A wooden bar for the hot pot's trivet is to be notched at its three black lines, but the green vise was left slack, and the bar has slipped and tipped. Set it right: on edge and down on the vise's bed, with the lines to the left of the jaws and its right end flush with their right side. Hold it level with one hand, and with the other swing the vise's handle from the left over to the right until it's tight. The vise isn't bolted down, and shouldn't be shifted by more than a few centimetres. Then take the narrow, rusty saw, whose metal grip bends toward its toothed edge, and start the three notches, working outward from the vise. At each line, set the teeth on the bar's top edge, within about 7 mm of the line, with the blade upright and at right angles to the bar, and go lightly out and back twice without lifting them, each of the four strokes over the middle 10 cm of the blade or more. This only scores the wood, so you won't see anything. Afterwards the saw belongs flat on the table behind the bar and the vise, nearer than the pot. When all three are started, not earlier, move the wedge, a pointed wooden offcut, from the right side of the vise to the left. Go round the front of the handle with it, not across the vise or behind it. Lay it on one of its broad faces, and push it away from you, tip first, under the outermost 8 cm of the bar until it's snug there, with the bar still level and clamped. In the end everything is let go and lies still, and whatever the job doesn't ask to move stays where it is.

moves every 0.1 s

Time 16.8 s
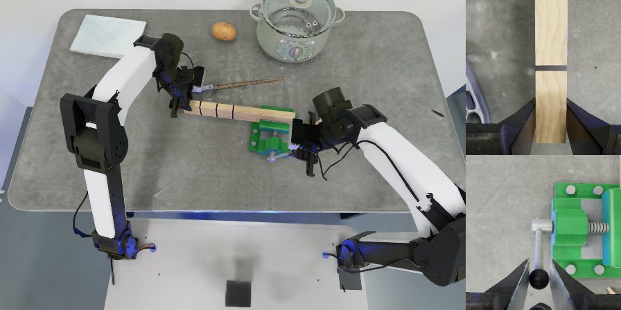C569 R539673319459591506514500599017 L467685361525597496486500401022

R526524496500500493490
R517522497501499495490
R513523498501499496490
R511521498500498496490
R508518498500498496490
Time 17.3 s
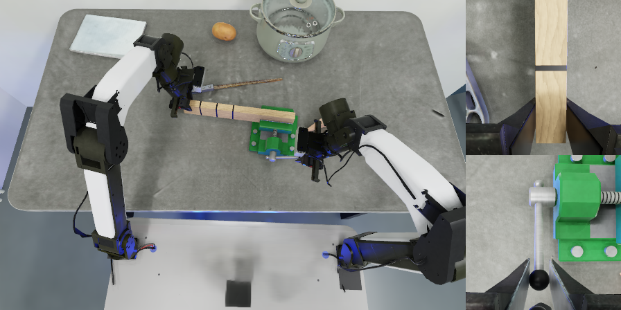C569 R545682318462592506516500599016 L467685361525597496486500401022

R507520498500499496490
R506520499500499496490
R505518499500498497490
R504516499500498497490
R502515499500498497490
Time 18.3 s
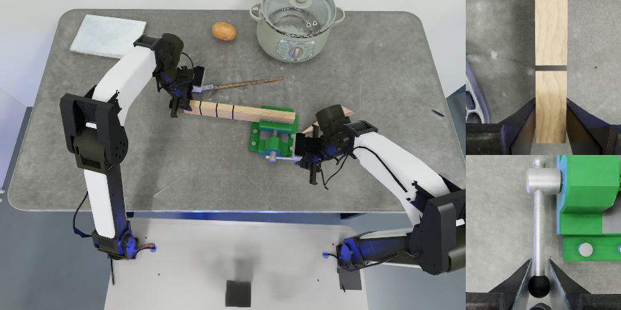C569 R546689318465593505516500599013 L467685361525597496486500401022

R500508500
R500508500
R500508500
R500506500
R500506500
R500506500
R500501500500499500490 L500500500500500500527
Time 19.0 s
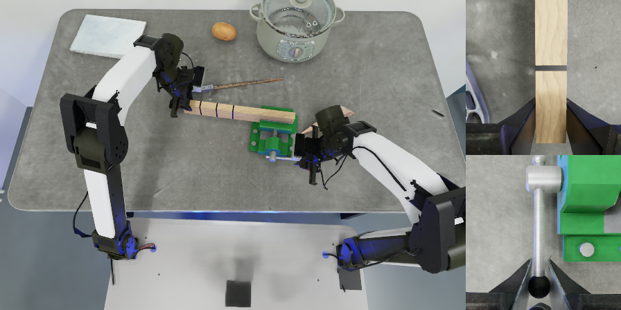C569 R546690318465594505516501599013 L467685361525597496486500401022

R500497500 L500500500500500500527
R500497500500500500528 L500500501500499500521
R500498500500500500528 L500500503
R499498500500499500521 L501500504
R498497499 L501500503
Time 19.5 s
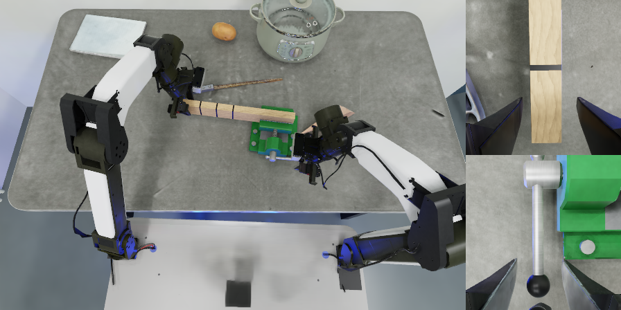C569 R547691318467594504516502599039 L467685360525597495486499401047

R498497499 L500500502
R498497499
R498497499
R498498499 L498491501500498499500
R498499500 L495482501500496498500
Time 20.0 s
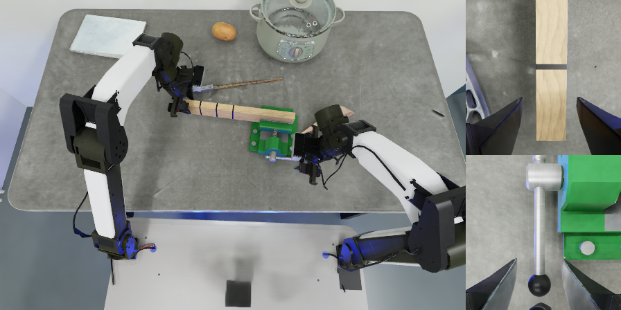C569 R547690318466594504516501599039 L466683361526597496487500401047

R503490500 L493473501500494497500
R507482499 L493467501500493497500
R512473496500499499500 L503477514500491495500
R516471492499498498500 L512489525500489494500
R513479492499498497500 L512500520499492496500
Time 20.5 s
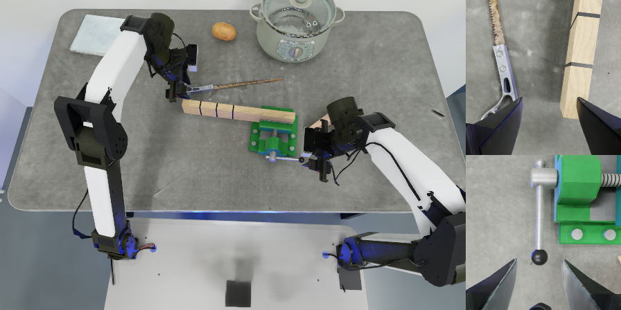C569 R550679317466594505514500599039 L467674368531595502501502400047

R516484487499496494517 L512505520498492496500
R521485484499495491517 L514506525499491495500
R521485484499495491508 L515509524499491495500
R515490488499496493506 L512512518499493496500
R511495492499497494506 L509512514499495497500
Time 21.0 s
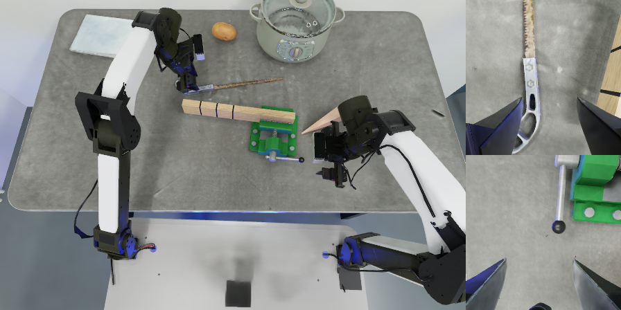C569 R557673311475597502507500600059 L472678378535593505514500401047

R509496495500498496500 L507512512500496498500
R507497496500498497500 L506510510500497498500
R506498496500499497500 L506507509501497498500
R505498497 L505505506
R504499499 L505505505
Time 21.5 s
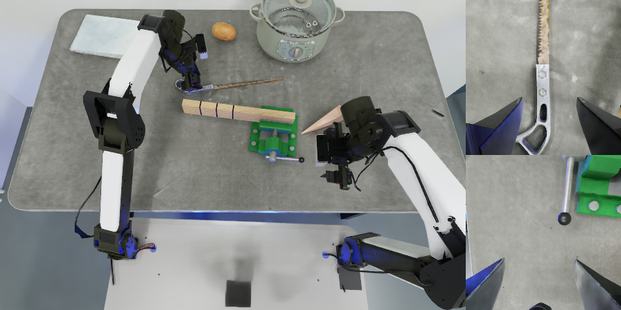C569 R559671310477597501505500600061 L473682382537593507519500402047

R503500500 L505506505500499498500
R502500500 L505506505
R502500500 L505506506500499498500
R502501500 L504505505
L503503502
